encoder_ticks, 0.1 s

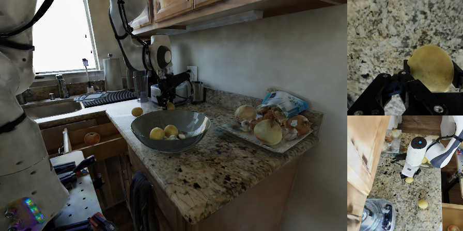R joints -15 24 37 -123 -24 149 -76, 555 227 68, 12 6 -99, -90 -41 -13, 56. Camera 112 -474 348, 52 77 -36, 82 -57 -3
1875,2319,2470,648,1772,3740,1178,56

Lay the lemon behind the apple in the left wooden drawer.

1857,2294,2489,639,1796,3715,1151,16
